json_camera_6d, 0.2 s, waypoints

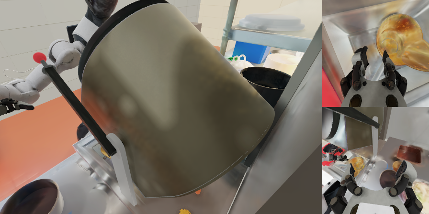R -440 43 480, 93 37 0, -23 59 -77, 121. L -93 161 976, 25 97 -3, -84 20 -51, 40. Camera 846, 0 -80 -60
{"right": {"position": [-0.440, 0.043, 0.480], "rotation": [0.286, -0.718, -0.634, -0.231, 0.590, -0.773], "gripper": 0.121}, "left": {"position": [-0.093, 0.161, 0.976], "rotation": [0.486, -0.151, -0.861, -0.836, 0.205, -0.508], "gripper": 0.040}}

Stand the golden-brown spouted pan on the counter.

{"right": {"position": [-0.440, 0.043, 0.480], "rotation": [0.286, -0.718, -0.634, -0.231, 0.590, -0.773], "gripper": 0.121}, "left": {"position": [-0.093, 0.172, 0.976], "rotation": [0.495, -0.150, -0.856, -0.831, 0.207, -0.517], "gripper": 0.040}}
